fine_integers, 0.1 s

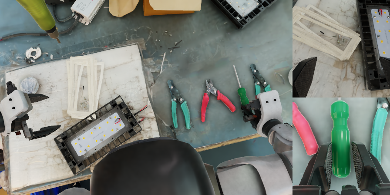R 139 -311 4, 66 2 -75, 1 -100 -2, 22. L 229 214 93, 12 -73 -68, -96 -27 11, 82. Camera 93 0 663, 20 -5 -98, -23 -97 0
13868,-31077,435,-29243,-107,-10925,2162,22890,21392,9298,19911,-14325,7668,8193

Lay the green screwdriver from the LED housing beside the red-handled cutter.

13849,-31118,433,-29244,-107,-10925,0,22878,21386,9300,19888,-14336,7684,8220
